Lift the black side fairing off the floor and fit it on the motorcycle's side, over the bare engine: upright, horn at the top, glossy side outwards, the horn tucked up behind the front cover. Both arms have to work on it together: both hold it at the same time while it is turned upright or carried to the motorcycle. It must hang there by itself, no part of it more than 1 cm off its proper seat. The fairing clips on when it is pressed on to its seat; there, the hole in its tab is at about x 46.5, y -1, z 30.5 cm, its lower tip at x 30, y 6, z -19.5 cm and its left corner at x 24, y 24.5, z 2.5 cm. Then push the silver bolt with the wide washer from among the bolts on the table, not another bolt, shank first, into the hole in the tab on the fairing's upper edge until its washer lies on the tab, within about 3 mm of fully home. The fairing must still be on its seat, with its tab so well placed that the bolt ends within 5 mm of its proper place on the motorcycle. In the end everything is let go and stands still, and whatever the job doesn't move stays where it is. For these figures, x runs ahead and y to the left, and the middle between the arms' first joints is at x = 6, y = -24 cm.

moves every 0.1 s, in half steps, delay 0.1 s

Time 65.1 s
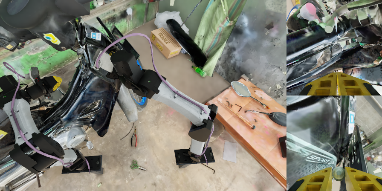C558 R462612366443518580553434553015 L403642363566519573540409488000

R362426403538488555490
R357488435530500550490
R360528457527508547490
R395562506521522547490
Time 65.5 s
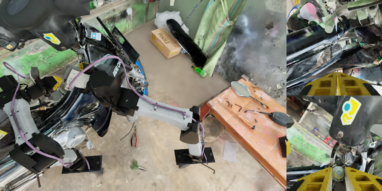C558 R436610349432495573558435549015 L403642363566519573540409489000

R427578542518530548490
R475572574515538548490
R510560590513542548490
R543534598511540548490
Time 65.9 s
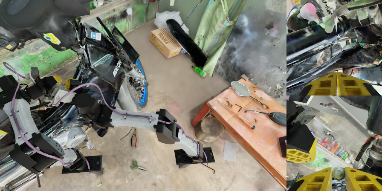C558 R417633353440485578566436538015 L403642363566519573540409489000

R561514596509538547490
R559498579507528541490
R549494564506516533490
R535494546505508527490
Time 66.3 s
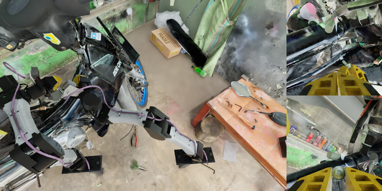C558 R421642368456476587578443524015 L403642363566519573540409489000

R526498537504504521490
R517502526502502518490
R512504518502498516490
R509500511502498516490
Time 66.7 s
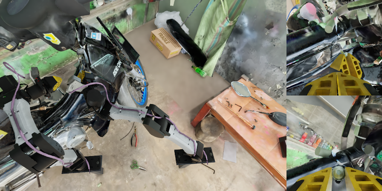C558 R424644375460474588581445520015 L403642363566519573540409489000

R509494509502498518490
R511492507502498518490
R511492505502498516490
R512488503502498516490
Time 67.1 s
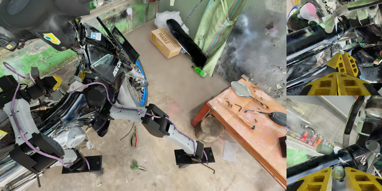C558 R424645376460474588581445521015 L403642363566519573540409489000

R512486501502500516490
R512486501502500516490
R512488501502500516490
R510490501502500514490
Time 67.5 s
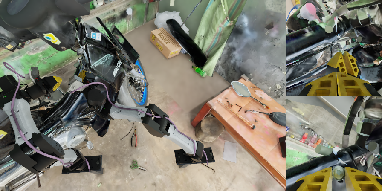C558 R424645376460473588582446521015 L403642363566519573540409489000

R508494501501500512490
R506498501499500506490
hold
hold
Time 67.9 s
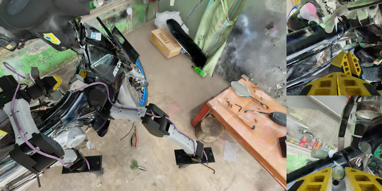C558 R425643376461470587585451521015 L403642363566519573540409489000

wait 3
R502500500
hold
R502502500
R502502500
